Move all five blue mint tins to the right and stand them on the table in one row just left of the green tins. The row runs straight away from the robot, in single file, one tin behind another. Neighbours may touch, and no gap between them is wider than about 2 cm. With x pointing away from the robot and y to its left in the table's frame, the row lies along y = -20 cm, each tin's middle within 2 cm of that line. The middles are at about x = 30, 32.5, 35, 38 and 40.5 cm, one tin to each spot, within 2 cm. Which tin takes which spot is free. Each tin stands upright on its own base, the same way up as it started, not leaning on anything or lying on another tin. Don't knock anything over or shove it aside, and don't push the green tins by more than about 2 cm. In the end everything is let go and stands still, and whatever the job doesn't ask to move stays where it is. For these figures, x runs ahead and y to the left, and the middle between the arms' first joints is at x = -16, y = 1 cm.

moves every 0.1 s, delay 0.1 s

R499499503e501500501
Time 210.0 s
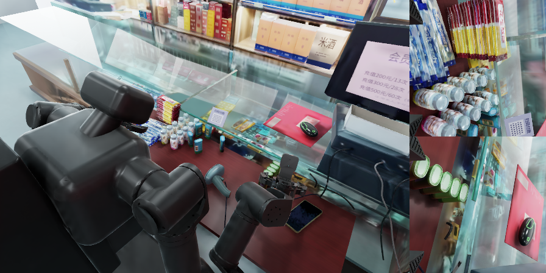C542 R575686404528560575593503463108e497675311 L429687488566559547559498419108e350670389

R496497511501498500500e503500503
R491492523503496500500e507500507
R487489534504494500500e510499510
R481485543505492500500e514498514
R476481550506490500500e516497517
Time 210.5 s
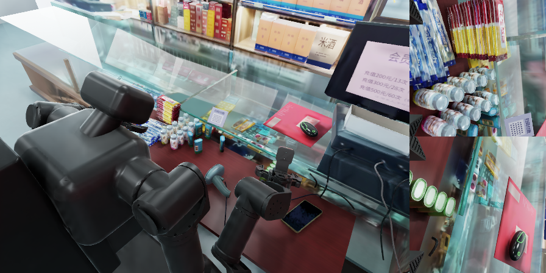C542 R570683414523556579595505469108e500675314 L429687488566559547559498419108e350670389

R470478555506489500500e519496519
R464475558506488500500e521494521
R457473558506487500500e522493523
R452473556505487499500e523491524
R447474553504486499500e525488525
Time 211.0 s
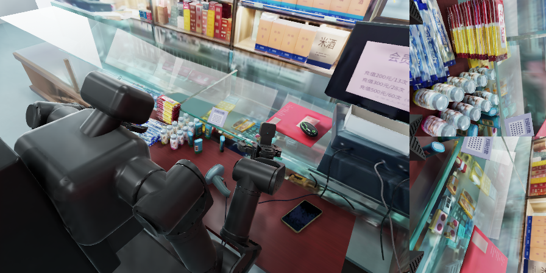C542 R551671443505548588599508490108e510672324 L429687488566559547559498419108e350670389

R443475548503485499500e526485526
R443479541501486499500e527483526
R442483534499487499500e527480526
R444488527498487498500e526478525
R448493520496488497500e525476523
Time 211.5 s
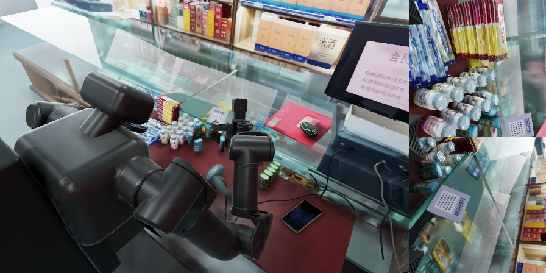C542 R521661464483545587599508515108e523664336 L429687488566559547559498419108e350670389

R453499512494490497500e524475522
R460503506493491496500e523473519
R467509500492493495500e521473517
R475512496491495495500e520472515
R482514492490496495500e518472513
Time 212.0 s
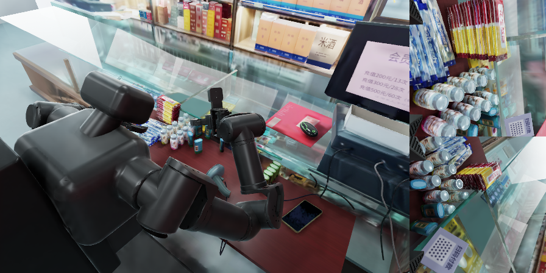C542 R499663468472557578595506529108e534652346 L429687488566559547559498419108e350670389

R491515490490498494500e517472511
R497515488490499494500e515473509
R503515487490500494500e513475507
R508514487491501494500e512476506
R510512487492501494500e510478504
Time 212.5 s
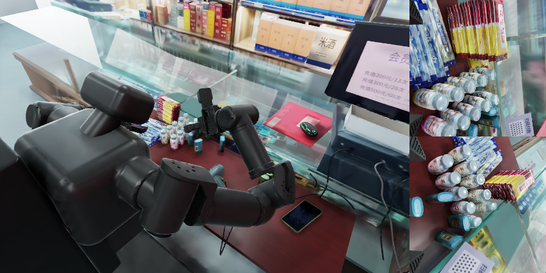C542 R494671461476572565595504531108e541639351 L429687488566559547559498419108e350670389

R511510487492502495500e509481503
R511508489493502496500e507484503
R511506491495502496500e505487501
R510504494496502497500e504490500
R506503497e503494500
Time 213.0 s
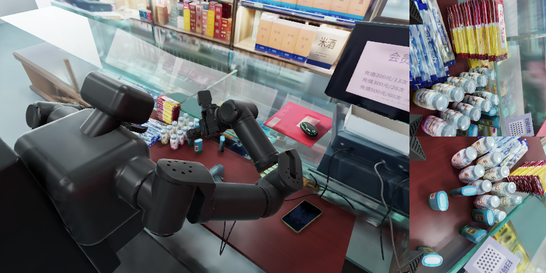C542 R498676455483581556596500528108e545631352 L429687488566559547559498419108e350670389

R504501499e501498499
hold
hold
hold
hold
R507502505499502500460
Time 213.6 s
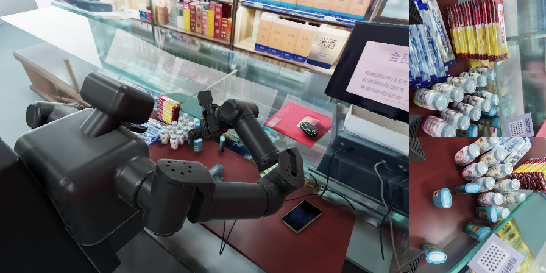C542 R500676455484582555596500528108e545629353 L429687488566559547559498419108e350670389

R513505510498503499460
R524509519496508499460
R532512526494513499460
R536513528494514499466
R535513528494513499476
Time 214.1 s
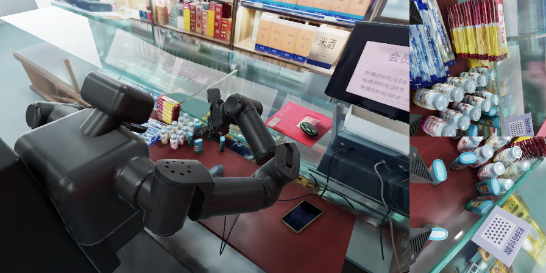C542 R511681463493586551599500514055e543628359 L429687488566559547559498419108e350670389

R527509522496509499488e493485520
R517505515498504500500e496486513
R509502507
R503500503
hold
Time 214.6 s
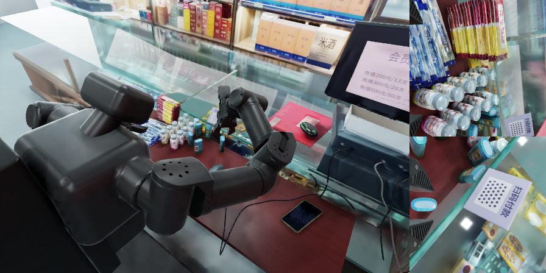C542 R522684470499588547600500503038e540623366 L429687488566559547559498419108e350670389

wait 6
R499510502
R499521504500499499500
R497528503
R497527503
R498519502
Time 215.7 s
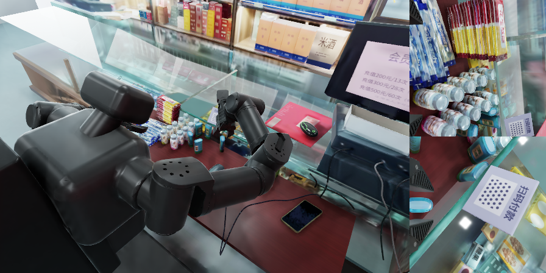C542 R521691473499588548600499504038e539625367 L429687488566559547559498419108e350670389

R499514501
R500507501499500501475
R499503499499499501475
R500501499500500500482
R501500499500500499491
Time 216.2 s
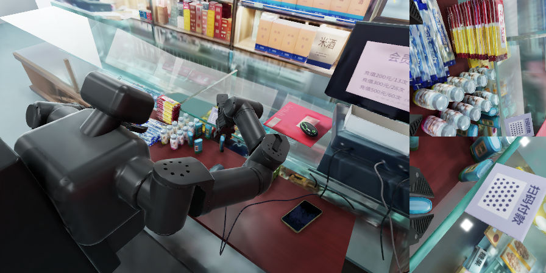C542 R521696474498588547600500504022e538627368 L429687488566559547559498419108e350670389

R500500499500500500491
R500500499500500500491
R500497499
R499493500
R501487501
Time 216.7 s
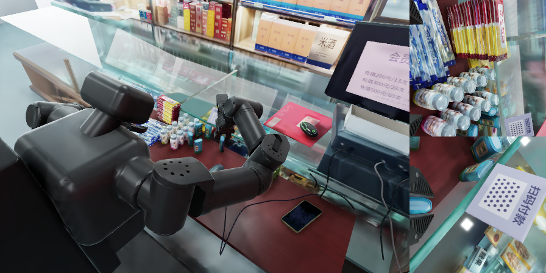C542 R521696473498589546600500504022e538627368 L429687488566559547559498419108e350670389

R501483501
R501488502
R501495501
hold
hold
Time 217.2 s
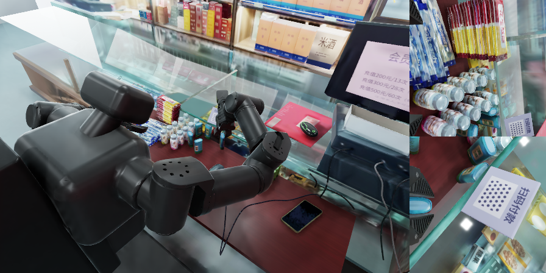C542 R521691473498588547600500504022e539624367 L429687488566559547559498419108e350670389

R509497493500497500490
R517495486500494500490
R534492475500484499490
R538491470501477499490
R533492476500483498490e521477471
R531493477500481498490
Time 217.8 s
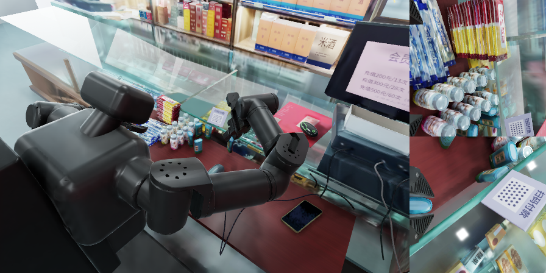C542 R531689464486588545596501527022e547618357 L429687488566559547559498419108e350670389

R519496483500484499490
R533496474500481498490
R538495466500471500490
R557497456500471498490
R551508462499484498490
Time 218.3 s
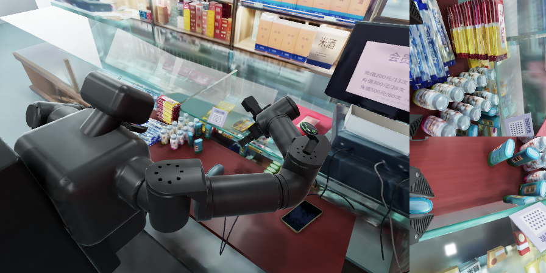C542 R545685450468588536575500566022e553610344 L429687488566559547559498419108e350670389

R543517470499496499490
R522521483
R512525490
R502519497
R500514499
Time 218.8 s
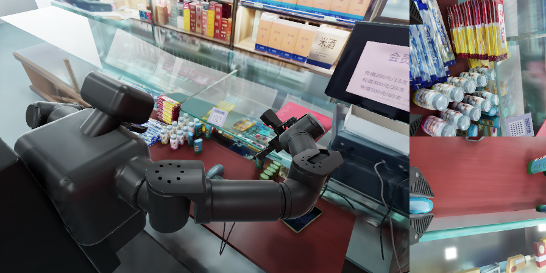C542 R560693440465588532568500573022e554612338 L429687488566559547559498419108e350670389

R500507501500500499514
R500504500500500499511
R500502500500500500508
hold
hold
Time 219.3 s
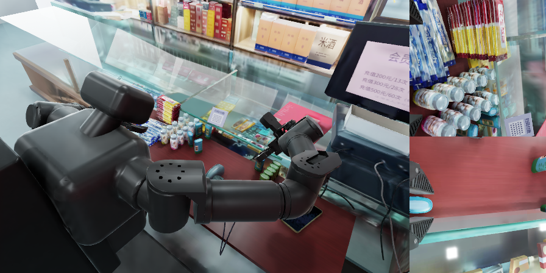C542 R560696440466588532568500573032e554613338 L429687488566559547559498419108e350670389

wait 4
R501491498
R503482497
R496475502501501500505
R487473507501502500505
R467480517502503500500
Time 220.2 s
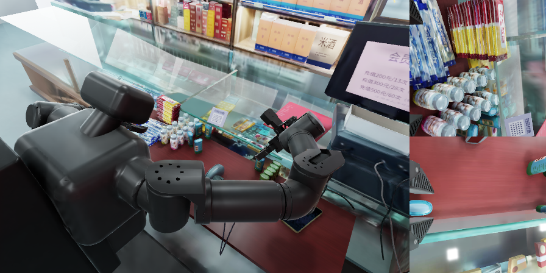C542 R558690439466588532569501572034e555611338 L429687488566559547559498419108e350670389

R454487525502505501500
R441494528502505502500
R438497530503507502500
R436500529502508502500
R436501529502508502500
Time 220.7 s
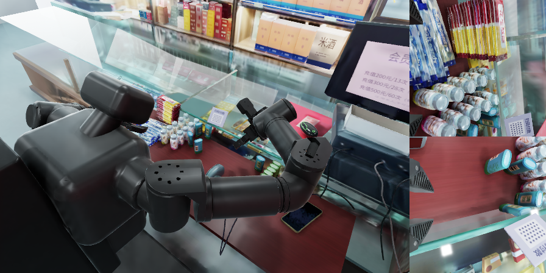C542 R534686453469586540578500562036e553611344 L429687488566559547559498419108e350670389

R436500530503508502500
R436500529503508503500
R436500529503508503500
R437500530502508502500
R442500527501506502500
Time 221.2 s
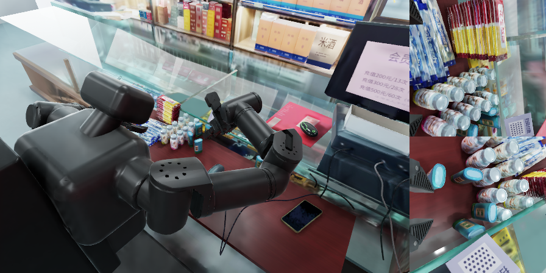C542 R503687469475583549588499547036e544620360 L429687488566559547559498419108e350670389

R445500525502504502500
R461500519501503501500
R472500512
R490499506
R497500501
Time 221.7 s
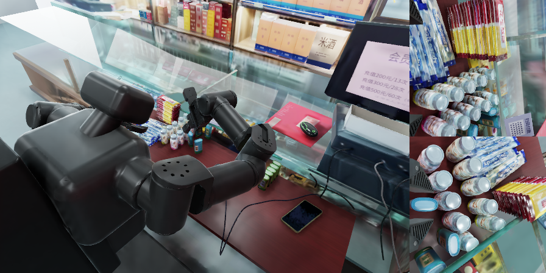C542 R482687479476582552591500542036e533626374 L429687488566559547559498419108e350670389

hold
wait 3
R501509502501501500500
R500518504
R499524503
R498522503
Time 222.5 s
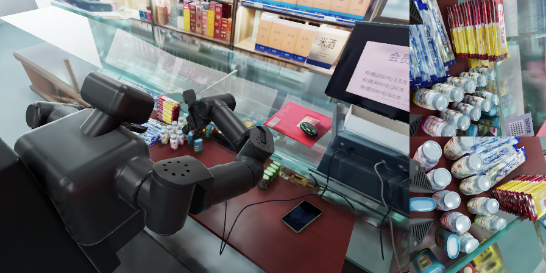C542 R482691480477582553591499541036e532628374 L429687488566559547559498419108e350670389

R497516503
R497512502
R498505501500500500477
R499502500500500501477
R499500500500500500483
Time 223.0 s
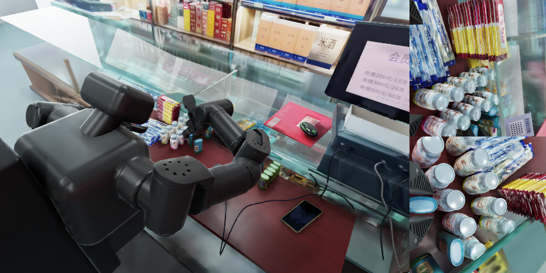C542 R482697481476582553591500541027e530630374 L429687488566559547559498419108e350670389

R500500500500500500491
R501500500500500500491
R500500500500500500491
R500497500
R500493500
R500487501
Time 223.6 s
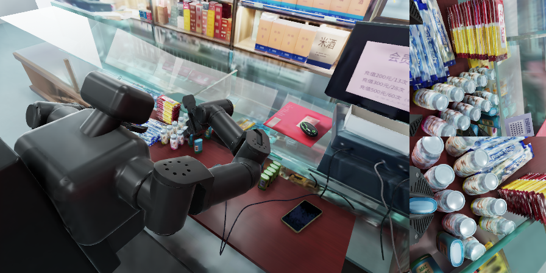C542 R481697481476582552591500541022e530630374 L429687488566559547559498419108e350670389

R500482502
R500487502
R500494501e502493501
Re502494501
R501498501
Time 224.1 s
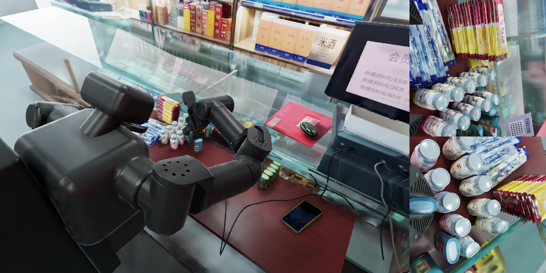C542 R481693481476582552591500541022e531628375 L429687488566559547559498419108e350670389

R500498501
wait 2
R509496502
R519494502
R538493497500498500490
R549493491500495500490
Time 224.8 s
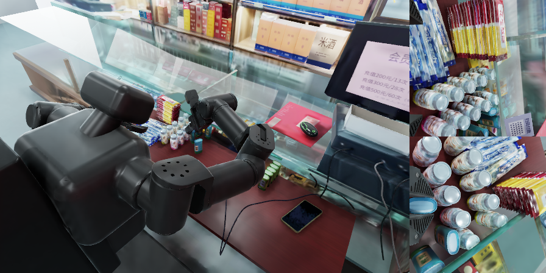C542 R486691481475581552590501543022e534625373 L429687488566559547559498419108e350670389

R559493481500493498490
R559494473500491499490
R561496468500490499490
R561497465500489499490
R559498463500488499490
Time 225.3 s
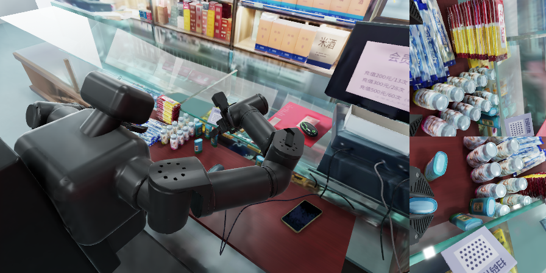C542 R514687469466581547582501558022e547616357 L429687488566559547559498419108e350670389

R559499463500488499490
R556500458499490499490
R553501454499491499490
R546502449500492499490
R541504444500494500490
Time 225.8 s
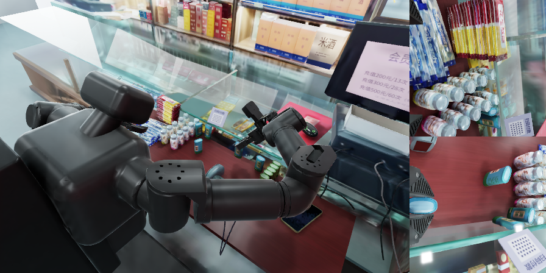C542 R539686447457582539567500575022e554612338 L429687488566559547559498419108e350670389

R531512451499497500490
R523519461
R510522476
R505522488
R501517496
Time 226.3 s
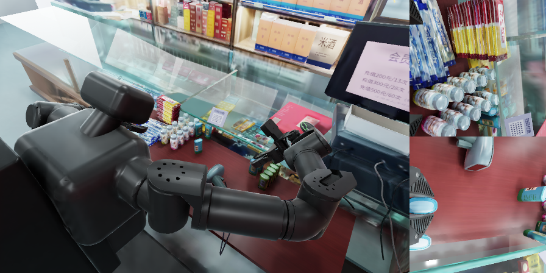C542 R552692429456582537563499577022e556613324 L429687488566559547559498419108e350670389

R500513498
R500507500500500500514
R500505499500500500511
R500503499500500500508
R500503499
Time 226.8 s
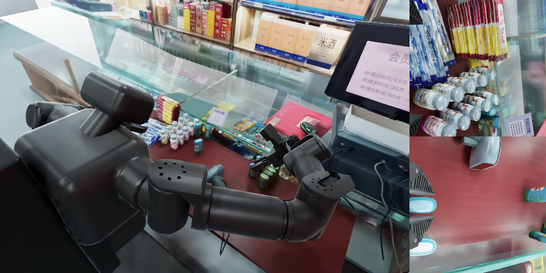C542 R552696428456582537563499577031e555614324 L429687488566559547559498419108e350670389

R500502499
R500502499
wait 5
R502491498
R504482497
R497475503500501500523
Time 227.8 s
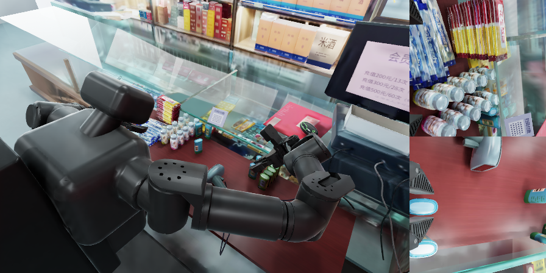C542 R552695427456582536563500577032e556614324 L429687488566559547559498419108e350670389

R489473509500502500523
R470479520500504499517
R457486528500508498506
R443492533499509498500
R441495534498510498500
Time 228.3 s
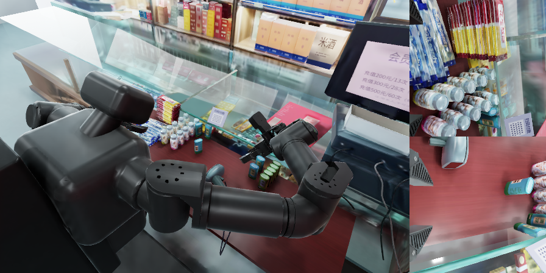C542 R540688436462584540572500569054e556611327 L429687488566559547559498419108e350670389

R439496535497511498500
R440497535497512498500
R439498535498512499500
R440499535498512500500
R444499533497509500500
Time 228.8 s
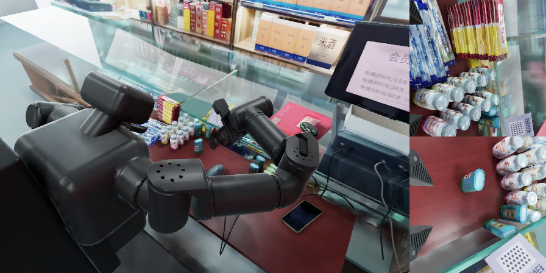C542 R512687454477587543587499549054e550614350 L429687488566559547559498419108e350670389

R448498530498507500500
R463498523499505500500
R474500514
R489499507
R496499502
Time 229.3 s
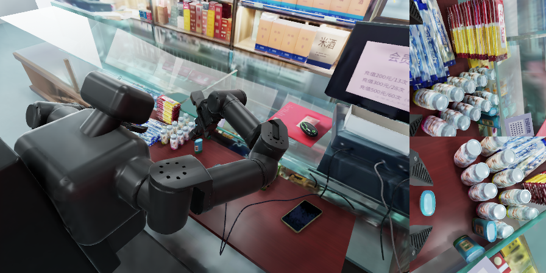C542 R493687466481588543592500540054e539619369 L429687488566559547559498419108e350670389

hold
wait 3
R499508502
R498518504
R496523503
R496523502
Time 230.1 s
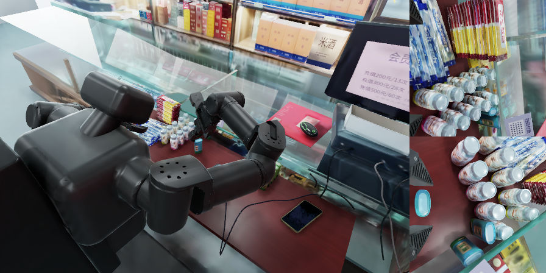C542 R493691468482588543592500540054e538620370 L429687488566559547559498419108e350670389

R497516502
R497512501
R498505501500500501477
R498502500500500501477
R499501500500500500482
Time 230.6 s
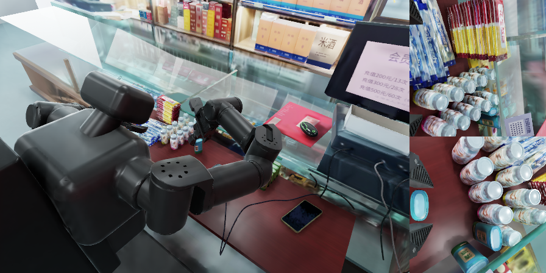C542 R492697468481588543592500540044e537623370 L429687488566559547559498419108e350670389

R500501500500500500492
R500501500500500500492
R500501500500500500492
R500497499
R500494499
R500488500
R500482502
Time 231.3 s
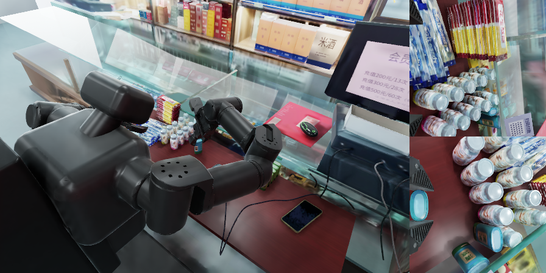C542 R491696468481589542592501540040e537623370 L429687488566559547559498419108e350670389

R500486502
R500493502
R500498500
hold
hold
R500498500
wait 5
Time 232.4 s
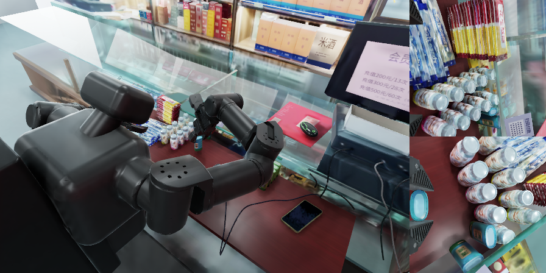C542 R492693468481588543592500540040e538621370 L429687488566559547559498419108e350670389

R509497496500502500490
R518493491500504500490
R537488484500513500490
R549483477500520500490
R556482473500527500490
R557481472500531500490
